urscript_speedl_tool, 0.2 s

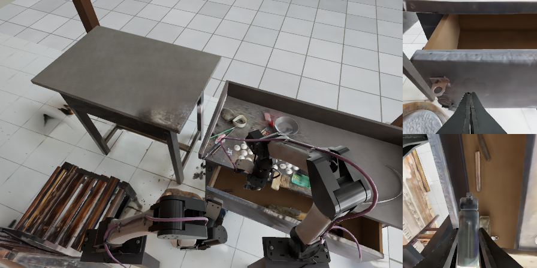R 200 833 331, -9 98 -18, 48 20 85, 21. L 55 935 292, 35 37 86, 93 1 -38, 0. Camera 881, 0 82 57, 100 0 0

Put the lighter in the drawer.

speedl(in_tool([-0.035, -0.022, 0.075, 0.07, -0.13, -0.12]), a=5) # right
rq_move(255) # right
speedl(in_tool([0.000, 0.000, 0.000, 0.00, 0.00, 0.00]), a=5) # left
rq_move(255) # left
